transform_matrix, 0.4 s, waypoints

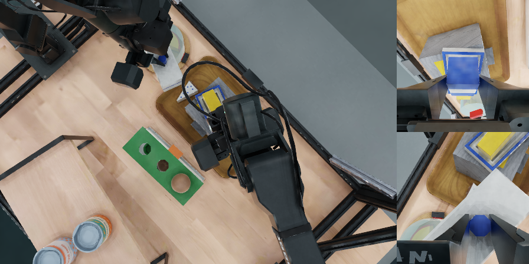R -190 -160 186, -21 45 -87, 90 44 1, 17. L -192 58 147, -12 -31 -94, 95 -31 -2, 37. Camera -113 39 732, -4 -5 -100, -73 69 0
right matrix: -0.385 0.898 -0.214 -0.190 0.777 0.441 0.450 -0.160 0.498 0.007 -0.867 0.186; gripper: 0.017
left matrix: 0.291 0.949 -0.119 -0.192 0.897 -0.314 -0.312 0.058 -0.333 -0.016 -0.943 0.147; gripper: 0.037

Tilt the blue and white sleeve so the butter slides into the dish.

right matrix: -0.386 0.897 -0.214 -0.190 0.777 0.441 0.449 -0.160 0.497 0.007 -0.868 0.186; gripper: 0.000
left matrix: 0.276 0.948 -0.156 -0.185 0.849 -0.317 -0.422 0.080 -0.450 -0.016 -0.893 0.137; gripper: 0.033
